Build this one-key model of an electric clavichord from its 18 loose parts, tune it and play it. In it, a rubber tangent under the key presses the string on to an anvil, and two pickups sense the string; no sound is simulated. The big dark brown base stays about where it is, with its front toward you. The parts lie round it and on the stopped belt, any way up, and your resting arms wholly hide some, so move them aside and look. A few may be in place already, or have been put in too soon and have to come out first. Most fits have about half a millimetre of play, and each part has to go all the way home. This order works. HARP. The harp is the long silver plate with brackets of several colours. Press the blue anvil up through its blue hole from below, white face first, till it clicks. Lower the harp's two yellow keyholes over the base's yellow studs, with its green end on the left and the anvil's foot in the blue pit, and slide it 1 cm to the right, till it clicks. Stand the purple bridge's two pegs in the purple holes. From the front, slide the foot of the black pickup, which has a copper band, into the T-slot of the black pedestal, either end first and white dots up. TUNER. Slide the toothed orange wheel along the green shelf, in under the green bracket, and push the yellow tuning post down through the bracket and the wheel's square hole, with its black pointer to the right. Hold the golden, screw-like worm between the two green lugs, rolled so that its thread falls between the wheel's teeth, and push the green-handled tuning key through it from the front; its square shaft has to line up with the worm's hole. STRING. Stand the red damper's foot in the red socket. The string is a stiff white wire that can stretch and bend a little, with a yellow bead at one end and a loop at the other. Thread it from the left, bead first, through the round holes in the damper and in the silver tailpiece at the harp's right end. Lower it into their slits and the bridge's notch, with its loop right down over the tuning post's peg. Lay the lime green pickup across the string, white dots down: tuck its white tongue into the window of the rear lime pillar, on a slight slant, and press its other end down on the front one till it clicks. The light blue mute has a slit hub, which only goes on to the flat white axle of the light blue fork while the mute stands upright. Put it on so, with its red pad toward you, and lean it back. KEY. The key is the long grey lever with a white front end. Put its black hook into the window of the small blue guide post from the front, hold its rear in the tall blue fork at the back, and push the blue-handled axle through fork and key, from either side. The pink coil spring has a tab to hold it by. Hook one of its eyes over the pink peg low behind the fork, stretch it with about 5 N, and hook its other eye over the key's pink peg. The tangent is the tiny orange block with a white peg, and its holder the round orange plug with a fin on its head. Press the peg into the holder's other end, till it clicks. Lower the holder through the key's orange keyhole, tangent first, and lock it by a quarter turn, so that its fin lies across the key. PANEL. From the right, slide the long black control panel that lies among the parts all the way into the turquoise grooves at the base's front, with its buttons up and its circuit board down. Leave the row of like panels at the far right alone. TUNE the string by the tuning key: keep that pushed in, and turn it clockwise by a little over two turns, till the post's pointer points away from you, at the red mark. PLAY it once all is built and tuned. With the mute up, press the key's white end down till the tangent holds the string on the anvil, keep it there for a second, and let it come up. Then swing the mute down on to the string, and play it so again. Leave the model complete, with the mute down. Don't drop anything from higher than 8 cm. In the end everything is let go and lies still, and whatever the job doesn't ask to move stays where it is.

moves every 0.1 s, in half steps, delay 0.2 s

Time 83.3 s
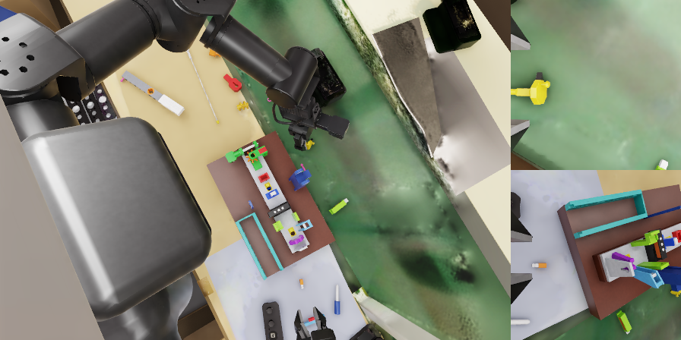C579 R531708194492581557599500514033e506593122 L541734315527595487455501411065e464630343

L500518496500500500493
L502518496500500500494
L502518496
L500516496
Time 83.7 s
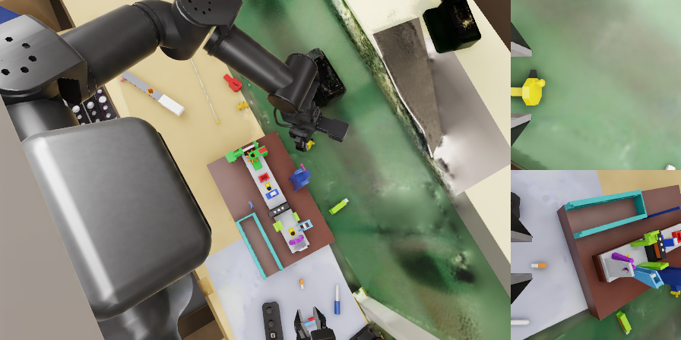C579 R531708194492581558599500514033e506593122 L542738315527595487455500411055e466632340

L500516496
L500514496
L500510496
L502508496
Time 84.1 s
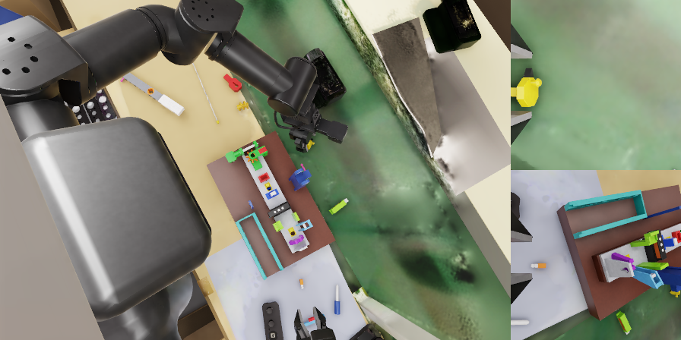C579 R531708194492581558599500515033e506593122 L543741314527595487455500411053e467634339

L502504496500502500473
L499502497500502500473
L499500497500500500482
L501500498500500500490
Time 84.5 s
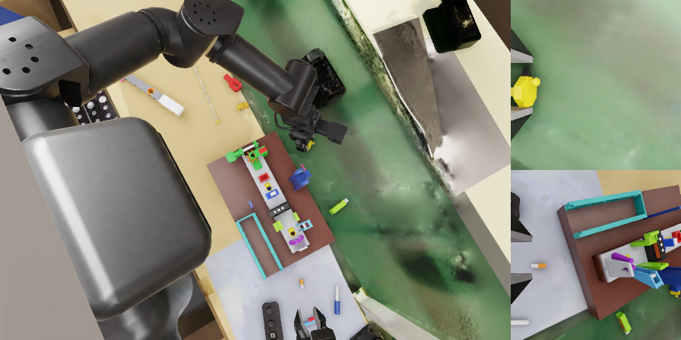C579 R531708194492581558599500515033e506593122 L543742314527595486454500411041e467634338

L501500498500500500490
L501500498500500500490
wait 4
R483496507506494501500 L500480500
R466490514508488502500 L500462500
R440488522511478505500 L500430496489512495490
R421480532515470505500 L496410491479522492490
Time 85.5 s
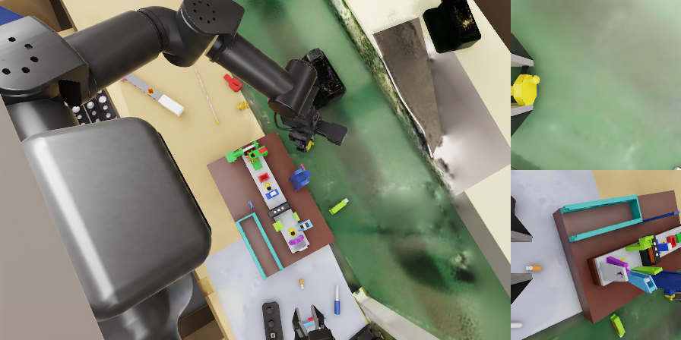C579 R528707196490580559598500518033e506593122 L542740313526596486454500411038e466633339

R409474548519464507500 L488392492472532488490
R405470560521460508500 L484382488464540487490
R426464586523458507500 L479378488462544486490
R449464602523458507500 L479378488462544486490
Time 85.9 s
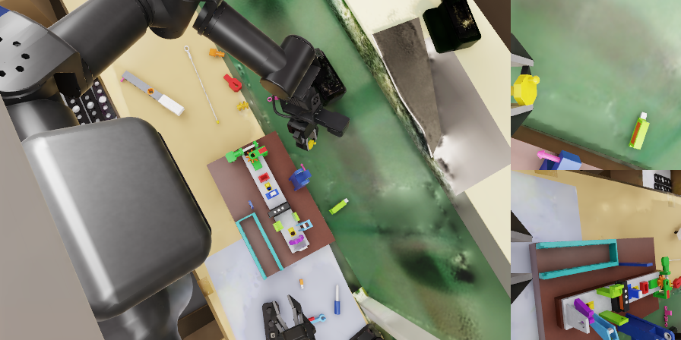C579 R512703204472572564592500540033e508595123 L540722308526589464438487423038e460625349

R467460615524458505512 L473390478461544485490
R472460618524458505512 L470402471461542485490
R483462619524460505516 L447446449462542488490
R492464619522460504511 L431480428462544488490
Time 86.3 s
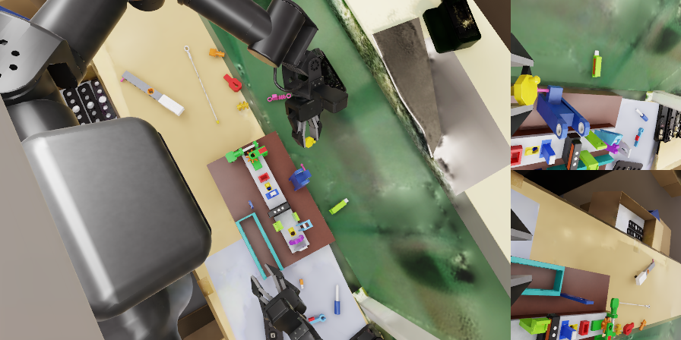C579 R500696224448559562575498566039e517606130 L534698302517571432414476454038e452618357

R517468618523458503508 L413504414461544489490
R538470617525458504500e556584613 L413508410458544490490
R548478605521466504500e540578612 L419508415462540492490
R541482597520472505500 L429508422466536492490
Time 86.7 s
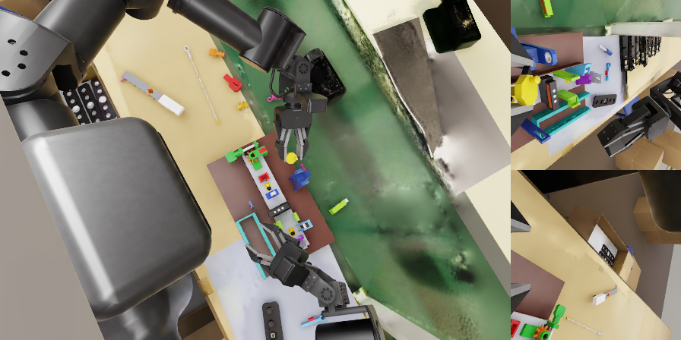C579 R499689246428547550552489585053e530620147 L520692287497548412403478491038e450624356

R534488575514476503500 L444502438472530493490
R531488564513482502500 L454504448479524494490
R523492543508488502500 L470502465487516496490
R517496529504492500500 L482502478490510497490
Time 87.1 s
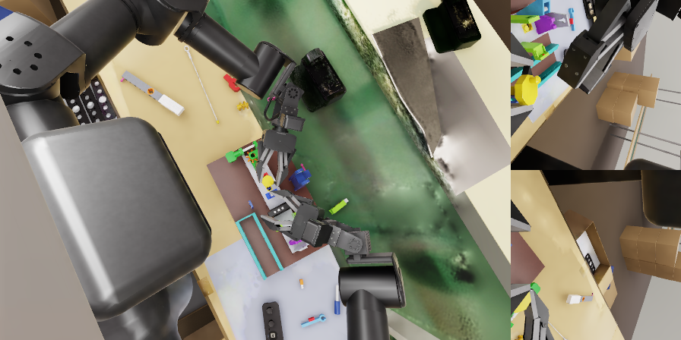C579 R505685263416539539533479592053e537632167 L506692273476528407403485520038e452634349

R512498513 L493500492496504498490
R508498506 L497500496
R506500501
R506498501
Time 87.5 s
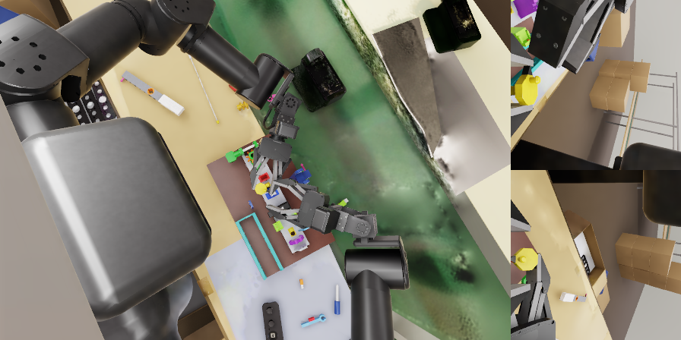C579 R508684268414537535528477593053e538634175 L503693269471523407405488527038e453637346

R504498502
R504498502
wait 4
R488506505501502503491
R478510509500500504491
R471514508498498504493
R479512505
